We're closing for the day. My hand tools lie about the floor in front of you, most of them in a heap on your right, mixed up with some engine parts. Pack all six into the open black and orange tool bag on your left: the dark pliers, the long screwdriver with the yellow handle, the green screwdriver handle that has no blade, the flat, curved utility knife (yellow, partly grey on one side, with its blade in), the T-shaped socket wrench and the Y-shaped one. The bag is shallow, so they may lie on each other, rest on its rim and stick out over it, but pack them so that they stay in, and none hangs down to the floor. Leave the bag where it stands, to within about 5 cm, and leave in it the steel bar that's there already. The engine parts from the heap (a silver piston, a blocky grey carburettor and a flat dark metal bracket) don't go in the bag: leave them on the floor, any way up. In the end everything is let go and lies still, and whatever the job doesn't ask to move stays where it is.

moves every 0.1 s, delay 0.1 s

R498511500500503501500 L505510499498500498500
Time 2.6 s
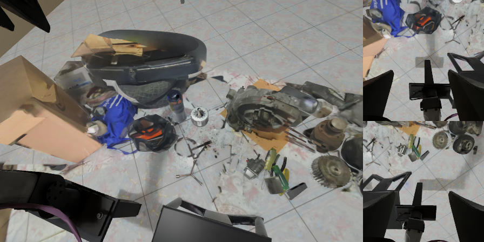C560 R596530272512588545596502470087 L426532323512590543596500473087

R495522499499505502500 L511520498496501497500
R491532497499508503500 L517529497494501494500
R488534495500511503500 L523530495494501492500
R486535494500512503500 L525530492494501490500
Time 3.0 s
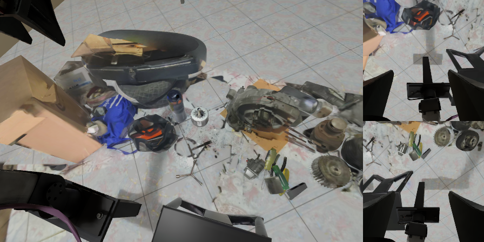C560 R596540272512590543594504467087 L428541323513593536596497473087

R490522495500510502500 L520516493497500492500
R491524496500511502500 L520516493497500491500
R491528498501512502500 L523520495497500491500
R488535495500513503500 L526528493495501490500
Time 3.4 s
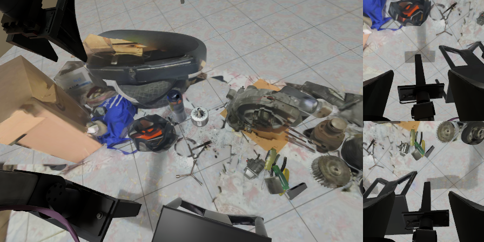C560 R593551272513591540591506458087 L434551321519594529595489472087

R490527496500511502500 L522521493496501491500
R491527496500511502500 L522521494495500491500
R491529498501512502500 L524524495494500491500
R489535496500513503500 L527531494493501490500
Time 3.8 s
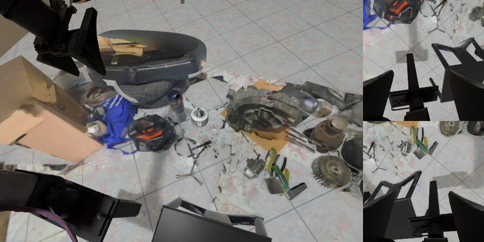C560 R590562271514592537586508449087 L440561320525594523594481472087

R491527496500511502500 L522525494493500491500
R491528497500511502500 L522527494492500491500
R491530499501512502500 L524529495492501491500
R489536497500513502500 L527535494490501490500
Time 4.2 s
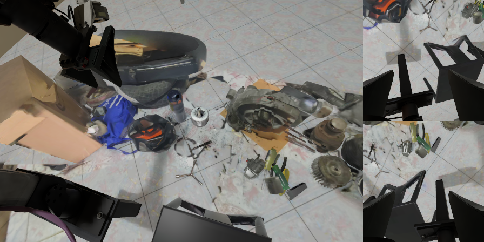C560 R587574270514593535580510441087 L445571319532593517592473472087

R491528496500511502500 L522527493491501492500
R492528497499512502500 L522526493491500491473
R492532499500512502500 L525527495492501491473
R490540498499513503500 L527534493490501490485
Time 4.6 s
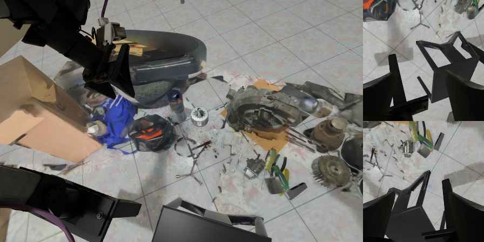C560 R584585270515593534573512433087 L451581318538592509590465473068

R491534495497511503500 L522527492491501492500
R491535495496512503500 L522526492491500492500
R492536498498512502500 L525527495492500491500
R490543496497513503500 L527533493490501490500
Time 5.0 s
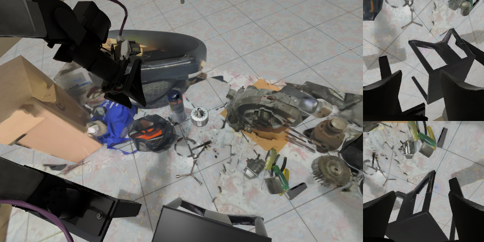C560 R582596270515594531566514426087 L457592317544590502587458475061

R491534493497511503500 L521526491490501492500
R491534494497511503500 L521525491490501491500
R492535498498512502500 L524527494491501490500
R490542496497513503500 L527533492489501490500
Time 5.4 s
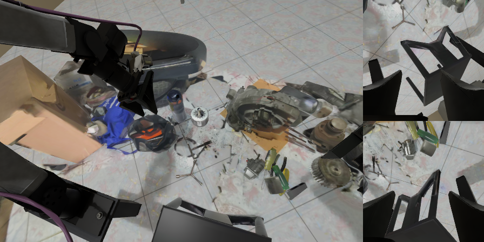C560 R579608269515595529558515420087 L463603316550586494583450477061

R491534493496511502500 L522526489490500492500
R491534493497511502500 L522524490490500492500
R492536496498512502500 L524525493491500491500
R490542493496513503500 L526532493489501490500
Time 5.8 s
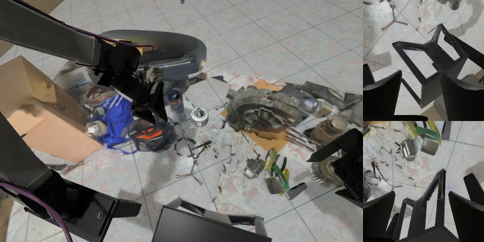C560 R576620269514596526549516414087 L468614314555582486580443481061

R492534491496511502500 L522523494491501491500
R492533493497511502500 L524521497492501491500
R492535495498512502500 L528521504494500489500
R490542493496513503500 L531527504492501489500
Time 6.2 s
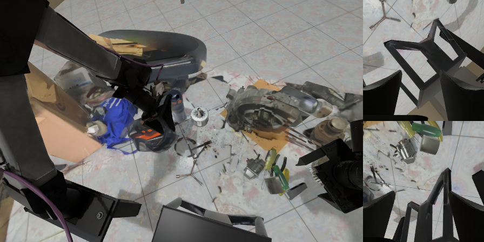C560 R573632269513596523540516410087 L473625310559577477576437486061

R491534490496511502500 L525520501492500491500
R492533493497511502500 L527519500493500491500
R492535497498512502500 L530520502495500490500
R491542495497512502500 L533526500494500490500
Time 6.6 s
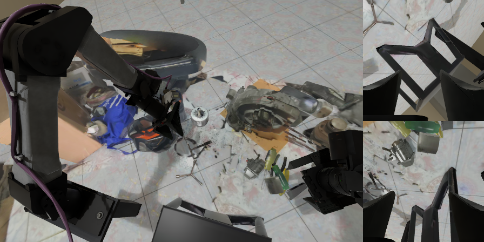C560 R570644267512597519530515406087 L479635309564571471572431490061

R493532500498510502500 L526519497493500492500
R496530506500509501500 L525513496494500494500
R498529510501507500500 L525508500497499495500
R498531507500506500500 L526508500499499495500
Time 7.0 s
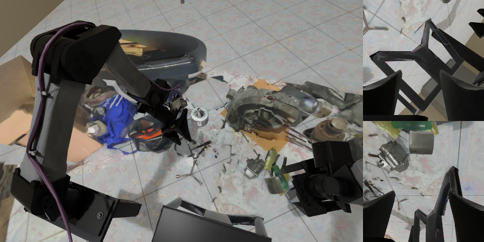C560 R568656266511598515521513403087 L485644307567567467569428492061

R498527503500505500500 L522507498498499496500
R499516504500503500500 L515503499497499497500
R500513504 L510499502497499498500
R501513506 L509497505499499497500
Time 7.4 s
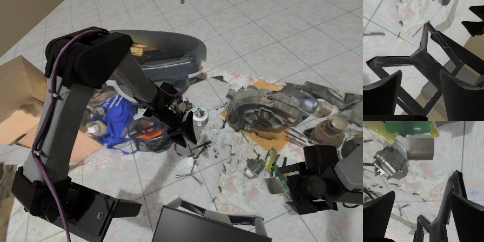C560 R568664266511598514517512402087 L490647305567566467568427493061

R501515504 L509497505499499497500
R501513502 L508497504499500497500
R501511503 L508497504499500497500
R502510504 L508497504500500497500
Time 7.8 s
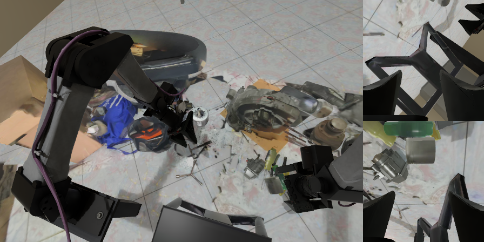C560 R568668267511598514517512402087 L490647306567566467568427493061

R502511504 L507497503499500497500
R502511503 L507498503499500497500
R501508502 L507497503499500497500
R501505501 L507497503499500497500
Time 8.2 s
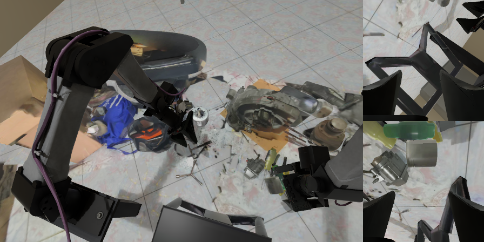C560 R568671268511598514517512402087 L490647306567566468568427493061

R501503502 L507497503499500497500
R501502502 L507497503499500497500
R501502502 L507498503499500497500
R501502501 L506498502
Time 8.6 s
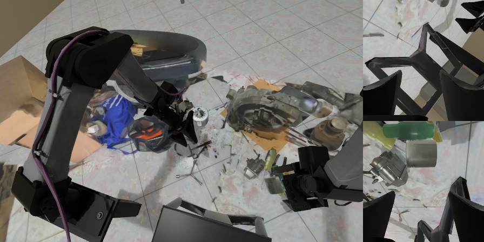C560 R568671268511598514517512402087 L490647307568566468568427493061

R501502501 L504499500
R501502501 L503499500
R501502501 L503499500
R501502501 L503499500
R500502501 L503499500
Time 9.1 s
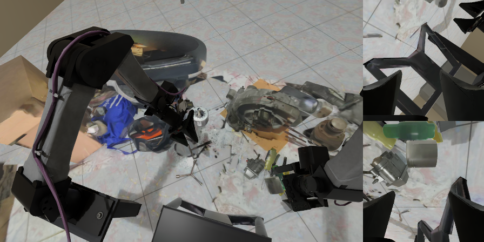C560 R568671268511598514517512402087 L491646307569565467567426494061

R500502501 L503500500
L503500501
L502500501
L502500501
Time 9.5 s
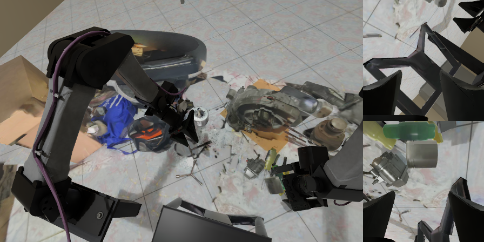C560 R568671268511598514517512402087 L491646307569565467567426494061

L502499501
L502499501
L502499501
L502499501
L502500501
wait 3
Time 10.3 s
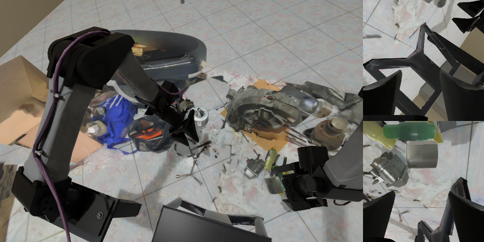C560 R568671268511598514517512402087 L492646307569564467567426494061

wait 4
R502508501
R502516502
R502522502
R503523502
R504523503
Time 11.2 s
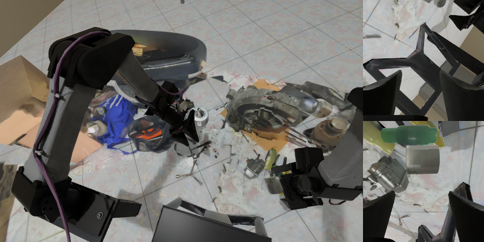C560 R569677269511598514517512402087 L492646307569564467566425494061

R504523504
R504523504
R504523503
R505522503
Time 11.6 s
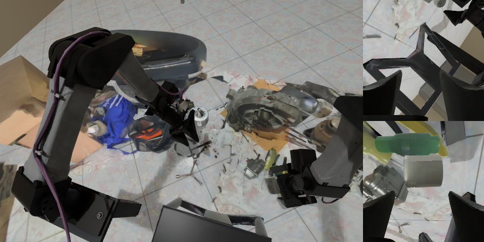C560 R569685271511598514516513402087 L492646307569564467566425494061

R504522503
R503517502
R503513501
R502507499
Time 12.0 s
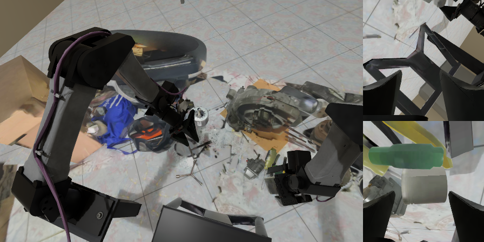C560 R570693273511598515516513402087 L492646307569564467566425494061

R502503499
R501501498500499500460
R501500498500499500460
R501500498499499500460
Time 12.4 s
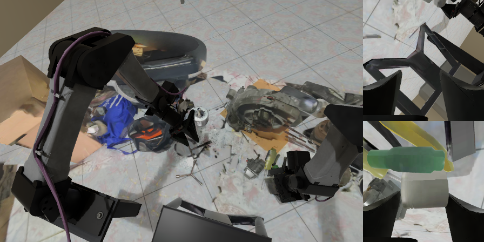C560 R570694273512598515516513402067 L492646307569564467566425494061

R501500499500499500460
R501500498500499500460
R501500498499499500460
R500488498
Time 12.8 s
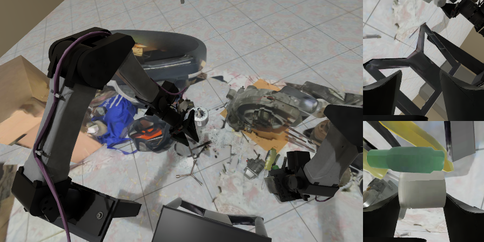C560 R570694273512598515516513402064 L492646307569564467566425494061

R499476497
R502470490499492500490
R505466490500485499490
R509473492500479498490
R510480489500475498490
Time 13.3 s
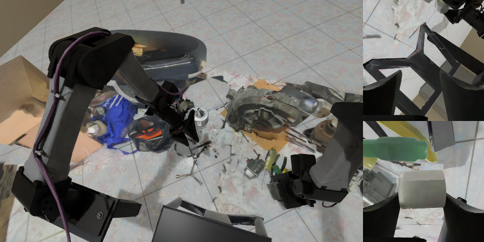C560 R571688266511599511522509403064 L492646307569564467566425494061

R511487485499472499490
R510489481498471499490
R509490480498470499490
R508491479497469500490
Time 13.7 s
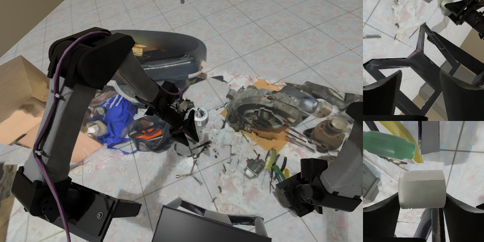C560 R575686260512599511543505410064 L492646307569564467566425494061

R507494475496469500490
R507496474496469500490
R505505474496472501490
R502514471495474502490
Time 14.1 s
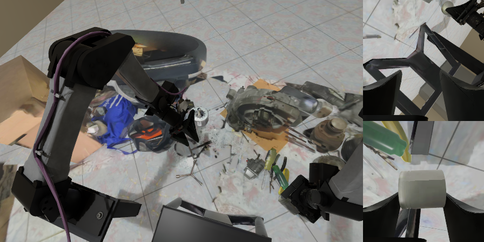C560 R579686254513598513565501424064 L492646307569564467566425494061

R498519476495481503490
R497520489498487503490
R498517503501492502490
R498515505502495503490
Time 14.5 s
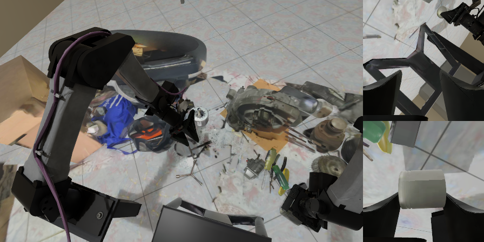C560 R580693247511599508576497436064 L492646307569564467566425494061

R497509503501497503490
R496503501501497503490
R497500502501498503525
R497499502501498503525
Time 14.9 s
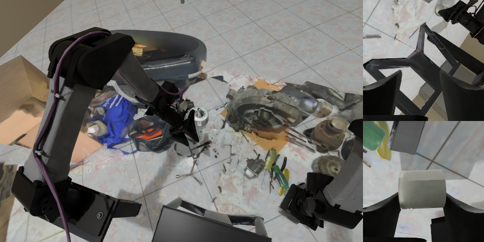C560 R580696247511599509577497437065 L492646307569564467566425494061

R497499502501498503522
R496499502501498503500
R496499502501498503500
R496499502501498503500
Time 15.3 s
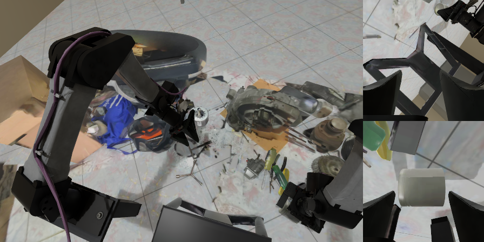C560 R580696247511599509578497437087 L492646307569564467566425494061

R497499502501498503500
R495487500501498503500
R495474499501498503500
R495460500501495502500
R498452510504493501500
R502459522507485501500
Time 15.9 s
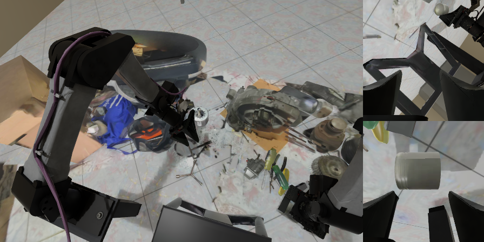C560 R579689244510599507578497438087 L492646307569564467566425494061

R502468525507479501500
R502478526507474501500
R501482524506471501500
R500484524506469501462
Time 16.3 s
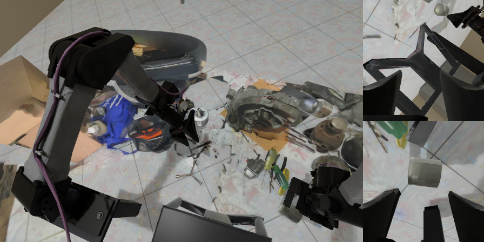C560 R581681251509598515587499451087 L492646307569564467566425494061

R500484525506468500462
R500484528507467500478
R501484531508467500500
R502485534509467501500
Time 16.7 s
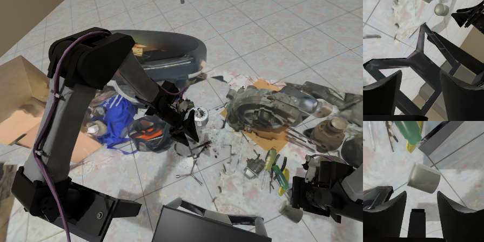C560 R582678255505598520597500477049 L492646307569564467566425494061

R502487537510467500500
R502496539509470500500
R500504536508475501500
R498507531507479501500
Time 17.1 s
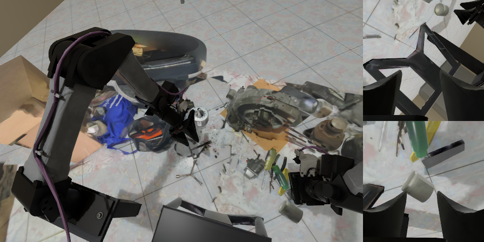C560 R584677263500597526600499504049 L492646307569564467566425494061

R494511520504485502500
R490514505500490503500
R489514500499493503500
R490511501500495503500
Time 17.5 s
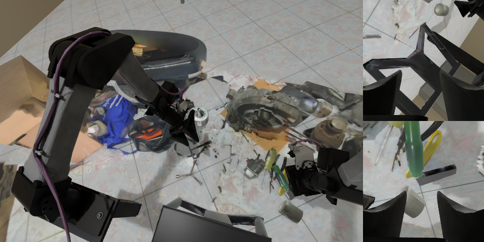C560 R585681270498595530599497516049 L492646307569564467566425494061

R490509503500495503500
R491508504500496503500
R491508504501496503500
R491508502500496503500
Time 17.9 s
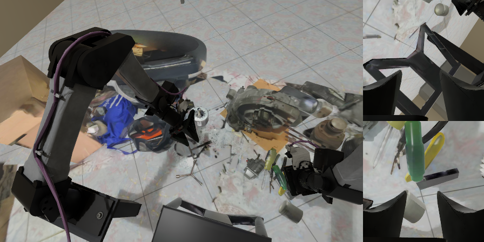C560 R585684271497595530599497517049 L492646307569564467566425494061

R491506500500496503500
R491503502500496503500
R491501501500497503500
R491500501500497503500
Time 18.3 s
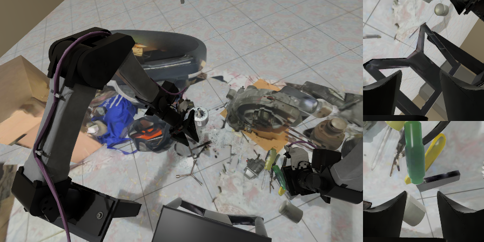C560 R585686271497595530598498517049 L492646307569564467566425494061

R491500500500497503500
R492500500500497503500
R492500500500497503500
R492500500500497503500
R492500500500497503500
R492500499500497503500
R492500499500497503500
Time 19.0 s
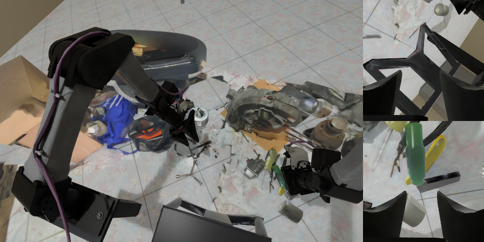C560 R584686272496595530598498518049 L492646307569564467566425494061

R494500499500498502500
R496500499
R496500498
R496500498
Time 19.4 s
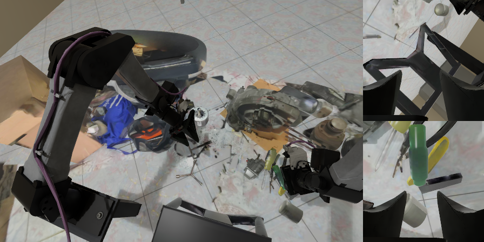C560 R583686272495595530598499519049 L492646307569564467566425494061

R497500498
R497500499
R497500499
R497500499
R497500498
R497500498
R497500498
R497500499
R496508501
R496515504
R495521505
R495522505
R495520506
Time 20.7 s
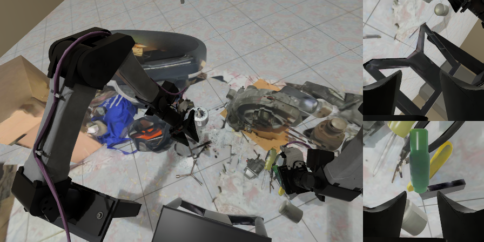C560 R583691273494595531598499520049 L492646307569564467566425494061

R496519505
R497516505
R497513503
R498507501
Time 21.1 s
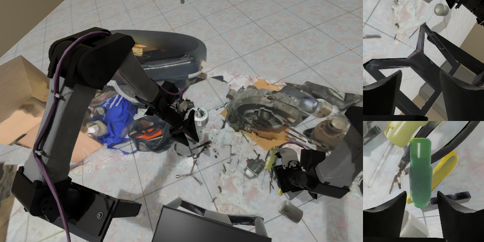C560 R582697275494595531598499521049 L492646307569564467566425494061

R498503500
R499501500499501501460
R499501500499501501460
R499501500500501500469
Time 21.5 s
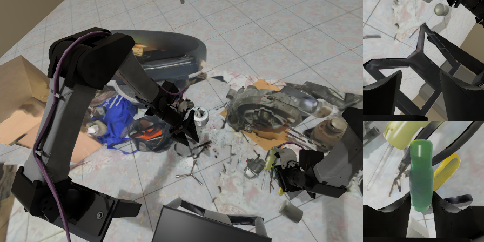C560 R582698275494595530598500521033 L492646307569564467566425494061

R499501500500501500469
R499501500500501500469
R499488500
R499475500
R498459503500502501490
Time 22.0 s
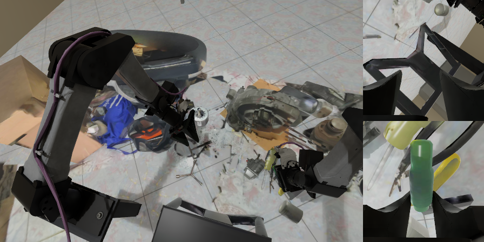C560 R581698274493595529598500521033 L492646307569564467566425494061

R499446511
R488444526505505504490
R474447529505507508490
R461460524503510512490
